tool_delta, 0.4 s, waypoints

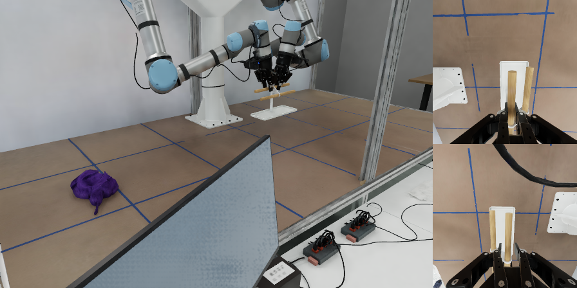R 255 340 1590, 21 97 16, -60 0 80, 36. L 308 342 1629, -20 97 -15, 60 0 -80, 16. Camera 599, 0 37 93, 100 0 0

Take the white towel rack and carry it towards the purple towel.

R502499508500500500499 L500500500500500500484
